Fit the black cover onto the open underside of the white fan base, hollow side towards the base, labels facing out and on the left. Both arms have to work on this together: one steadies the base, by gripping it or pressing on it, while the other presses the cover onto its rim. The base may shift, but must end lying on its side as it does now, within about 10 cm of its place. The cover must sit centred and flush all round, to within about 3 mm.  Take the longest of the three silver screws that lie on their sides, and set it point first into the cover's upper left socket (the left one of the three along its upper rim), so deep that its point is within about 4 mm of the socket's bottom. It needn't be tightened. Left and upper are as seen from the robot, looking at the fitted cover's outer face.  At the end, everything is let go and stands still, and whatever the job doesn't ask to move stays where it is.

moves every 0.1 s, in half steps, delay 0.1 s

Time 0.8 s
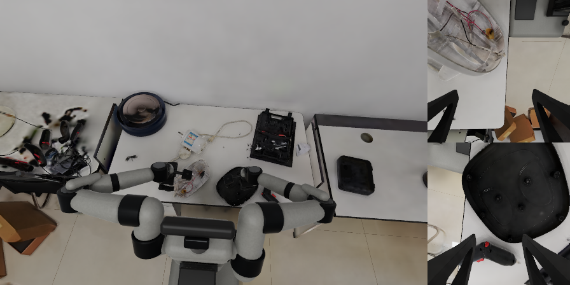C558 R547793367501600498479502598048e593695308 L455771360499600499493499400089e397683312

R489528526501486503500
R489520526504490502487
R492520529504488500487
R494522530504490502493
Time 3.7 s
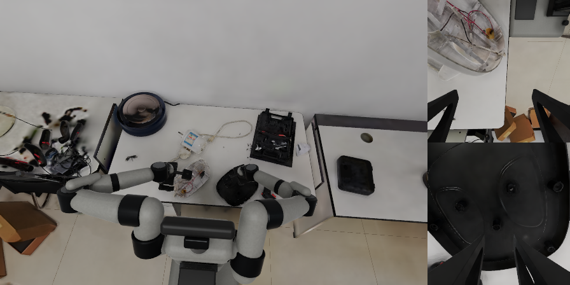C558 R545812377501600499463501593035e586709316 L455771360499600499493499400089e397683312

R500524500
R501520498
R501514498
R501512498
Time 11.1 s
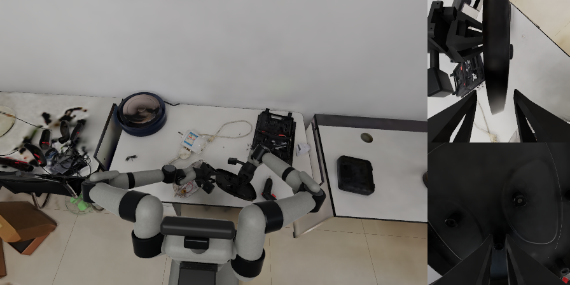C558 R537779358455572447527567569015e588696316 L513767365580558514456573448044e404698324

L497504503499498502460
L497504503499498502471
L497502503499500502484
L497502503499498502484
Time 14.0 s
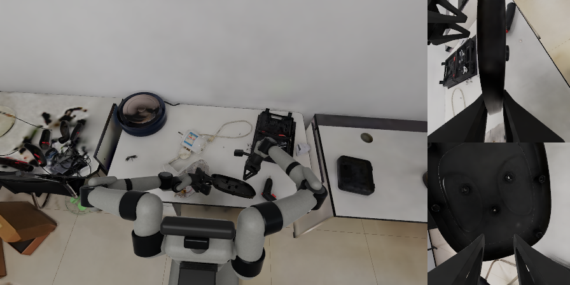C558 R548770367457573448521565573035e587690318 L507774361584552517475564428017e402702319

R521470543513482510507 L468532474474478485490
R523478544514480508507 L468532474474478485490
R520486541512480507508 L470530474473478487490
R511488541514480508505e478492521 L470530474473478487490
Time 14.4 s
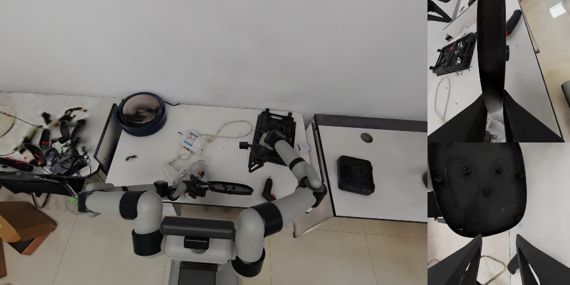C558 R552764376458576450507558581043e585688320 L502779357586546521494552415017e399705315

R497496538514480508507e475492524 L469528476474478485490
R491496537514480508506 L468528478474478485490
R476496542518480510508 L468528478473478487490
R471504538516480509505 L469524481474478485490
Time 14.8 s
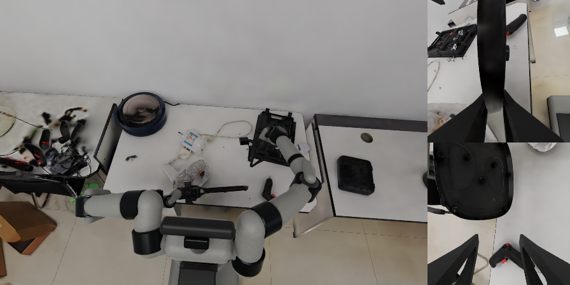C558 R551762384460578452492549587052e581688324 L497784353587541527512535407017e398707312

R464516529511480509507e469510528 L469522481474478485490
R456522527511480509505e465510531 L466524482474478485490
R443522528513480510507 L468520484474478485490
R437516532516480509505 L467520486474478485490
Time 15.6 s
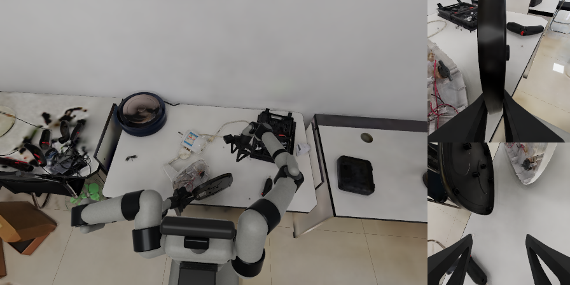C558 R531771394462581456464531588066e570695333 L484791349584535541546494411017e395711304

R427530515510486506505 L470510490475482483490
R426526517512486507500 L466510494476480486490
R458518508507492505500 L476510496486488492490
R462522504503494503500 L477508499490494494490
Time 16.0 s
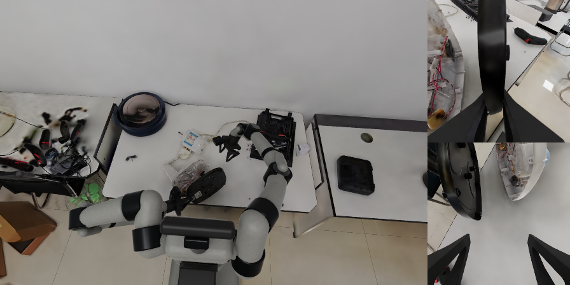C558 R517775396462582457455524586070e562698337 L479793348582534547556476420017e394710302

R459522509506492502500e463508515 L471506503489492491490
R459524509506492502500e462506514 L465506507488492493490
R458518502506492502506 L470508505491496496490
R466512503506494502506 L474506506497498497490
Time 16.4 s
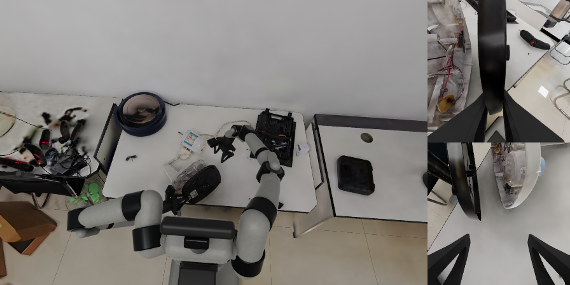C558 R511779398462583458452521585073e557700339 L474794350581534548559467426017e393710301

R479512504504496502500 L478504506499498497490
R486512503 L480506502
R487510501502498501500 L484502502496502498490
R488508504 L488500502
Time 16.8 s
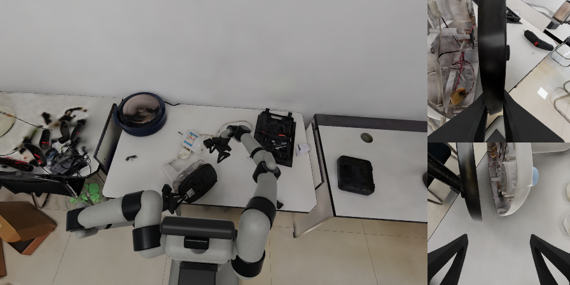C558 R508780398462583459450519584076e554701340 L470795352580534549559465428017e393709301

R490508502504498500500e481494505 L487502501498500499490
R490508502e481492505 L488502502
R488502504 L488500502
R486496507503498503500 L489500500
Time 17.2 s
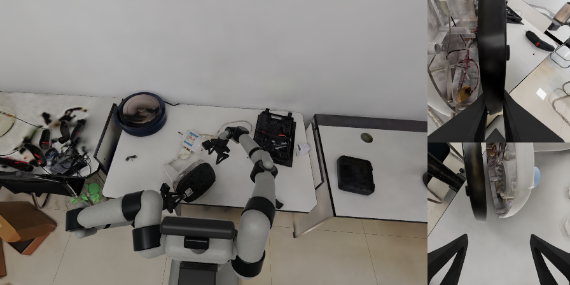C558 R506782398463583459449518584076e552701341 L468796352580534550560464428017e393709301

R492500503 L491500501
L496500498
R502504501
hold
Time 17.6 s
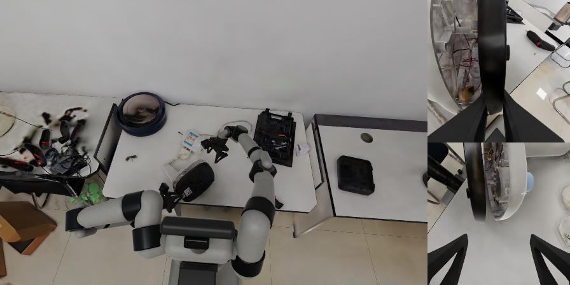C558 R505781399462583460449517584076e551701341 L467796353580534550560464429017e393708301

hold
hold
hold
hold
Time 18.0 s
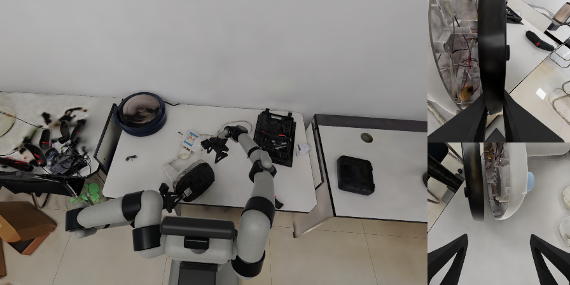C558 R505782399462583460448517584076e551702341 L467796353580534549559464428017e392708301

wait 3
R488514493500498500507 L495498507498498499490
R476528486500498500507 L489498515498494499490
R469532481 L487500516
R472532480 L491504511
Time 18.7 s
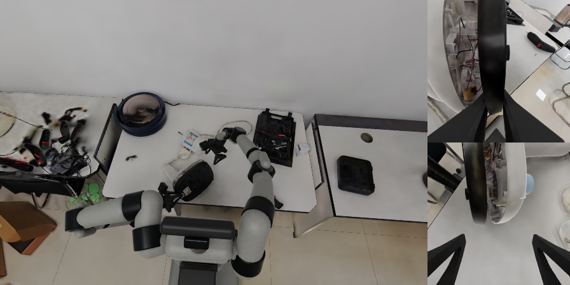C558 R502786397462583460448516584082e550703341 L466796354579534551561463430017e392708301

R479528483 L494504508
R483526484 L498502506499498502490
R486524486 L500502504
R490520487 L498504504
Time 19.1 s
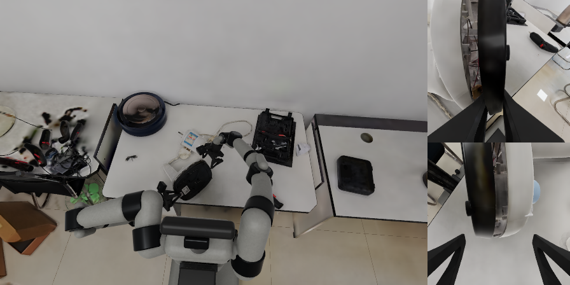C558 R498791394462583460448516584082e549705341 L465796355579534551561464430017e392708301

R493514491 L498504504
R494512493e488502502 L498502504
R494510493 L498502504
R492508494 L498502504
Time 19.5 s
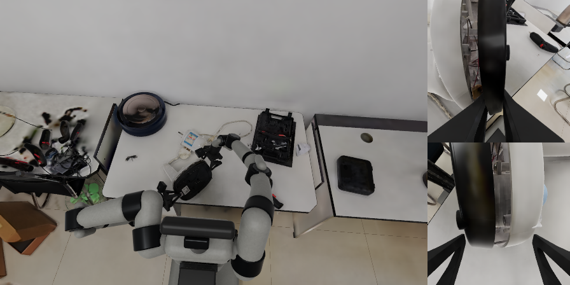C558 R498794392463584460447517583082e548707341 L464796355579534551561463430017e392708301

R493504497 L498502504
R493506495 L498502504
R494508493 L497502503
R496506494
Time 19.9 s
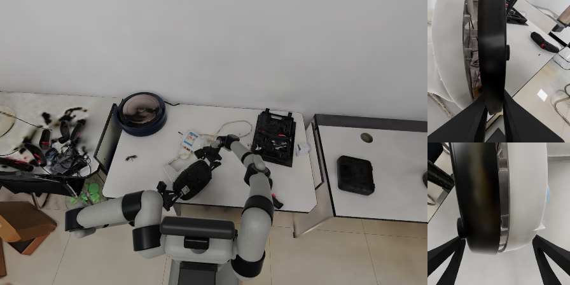C558 R497795392462584460448516584082e547707341 L464797355579535551562463430017e392708301

R497502497498498499460
R496500498498498499460
R497500497498498499460
R498500499500500500460
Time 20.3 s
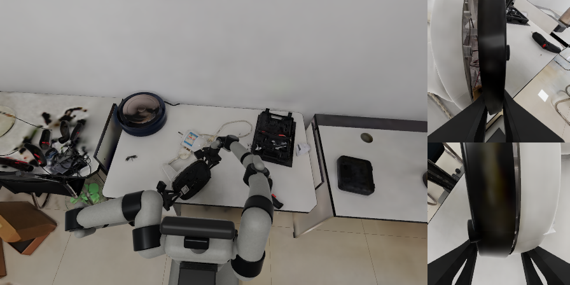C558 R496795392463584459447517583047e546707341 L463797356578535552563464431017e392708301

R498498499500500500460 L505498498
R500498500500500500460 L503500499
R500500500500500500460
R499500497
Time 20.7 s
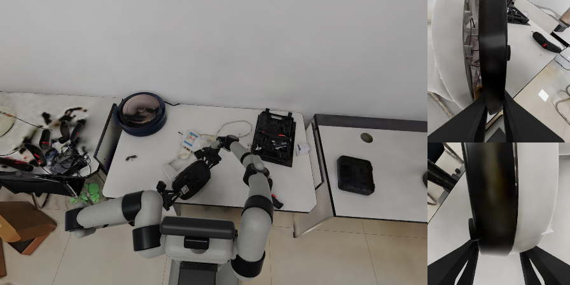C558 R496795392463584459447517583047e546707341 L463797356578535552563464431017e392708301

hold
hold
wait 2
L503500499498500499514
L503500499498500499505
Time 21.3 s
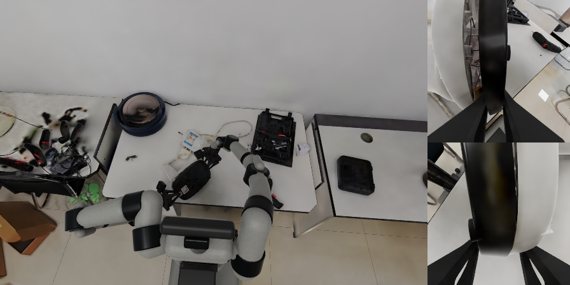C558 R496795392463584459447517583047e547707341 L463797356578535552563464431017e392708301

hold
hold
hold
hold
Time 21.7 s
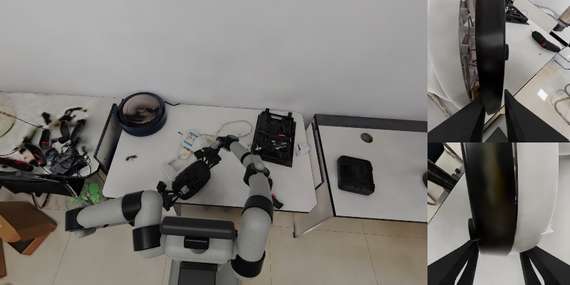C558 R496795392463584459447517583047e547707341 L464797356578535551562463431021e392707301

hold
L483494493
L472488484
L462484476
L461484473
L469484481499500502500
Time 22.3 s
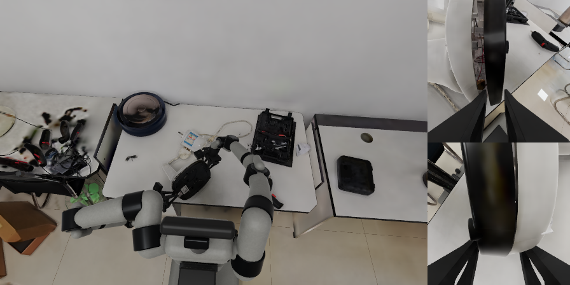C558 R496795392463584459447517583047e547707341 L458795353578535552562463431021e391703300

L476484490496502505500
L483478504492506508529
L482474516491510511529
L479470524490510513540
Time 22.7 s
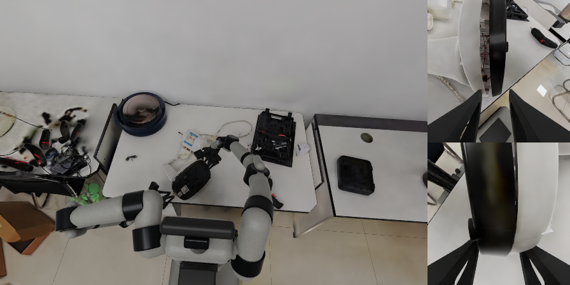C558 R496795392463584459447517583047e547707341 L454791353578543546562463431053e391695299

L477470525489510515529
L489472526490510513527
L499478523493510512514
L516496518496506505506
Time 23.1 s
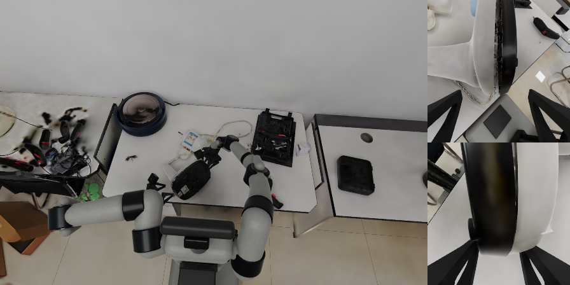C558 R496795392463584459447517583047e547707341 L452787357576552538561463430086e391689299

L522508516
L524514510
L512512507
L506512507
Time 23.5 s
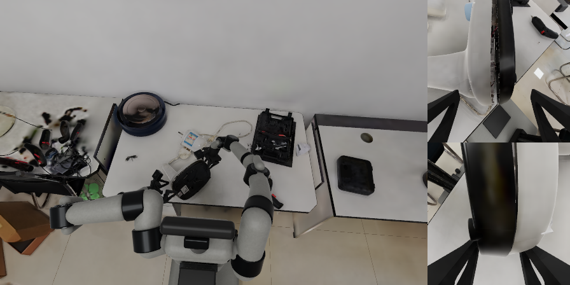C558 R496795392463584459447517583046e547707341 L457787360577552537559463429086e391690300

L507512505
L511512505
L507512503
L504510502
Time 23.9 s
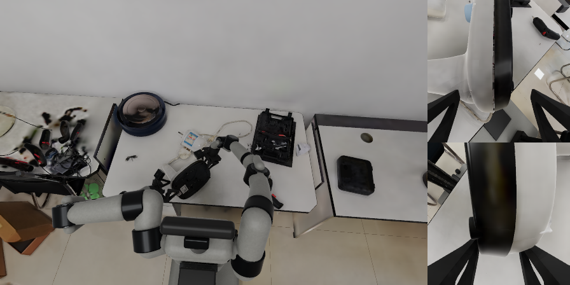C558 R496795392463583459447517583046e547707341 L458789361577552537560463429086e391692301

L502510501501500503495
L502510501501500503495
L498510504499500502476
L494510504499500502479
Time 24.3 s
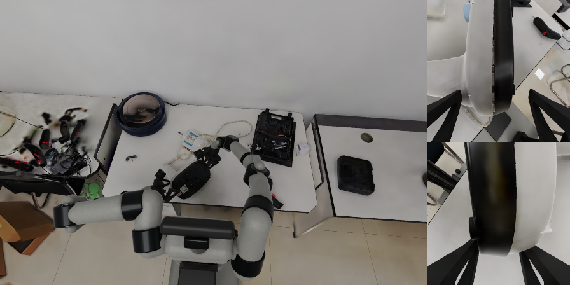C558 R496795392463583459447517583046e547707341 L459790362577552538560463429070e391693301

L495508502499500502460
L499504497499500502460
L502504496500500500460
L502504496500500500460
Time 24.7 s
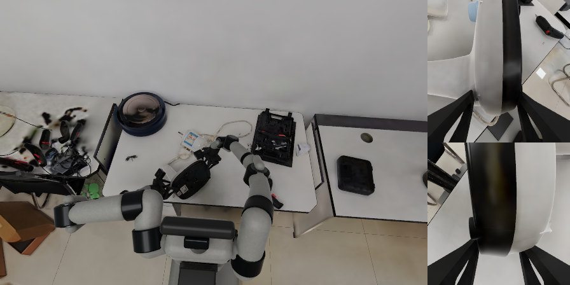C558 R496795392463583459447518583046e547707341 L458790362576553538560464429051e391694302

L502504496498500499460
L502504496
L502504496
L502502496
L502502496
L501504498
L499504497
L502502496
L502502496
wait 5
R499500502500500500522 L502502496500500500518
R499500502500500500522 L501502498500500500518
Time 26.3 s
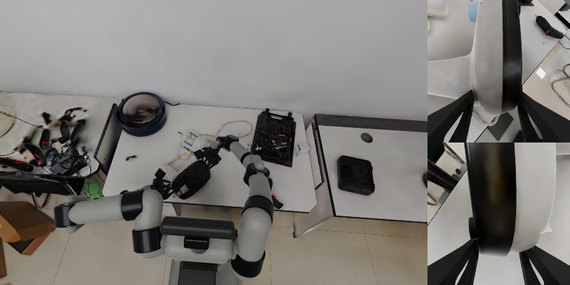C558 R496795392463584459447518583047e547707341 L458790362576553538560464429051e391694302

R500500500500500500520 L501502498500500500516
hold
hold
hold
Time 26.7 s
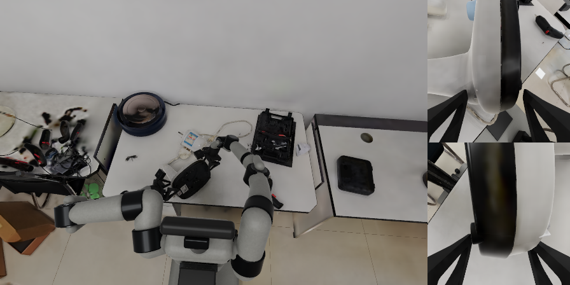C558 R496795392463584460447517583066e547707341 L458791362576553538560463429067e391693301

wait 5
R511478511 L484490491
R523456523499504502500 L468480483
R528450531503512503500 L465488475501498498500
R537458537506518502500 L474494474504498495500
R542478530506528500500 L490512468506498492500
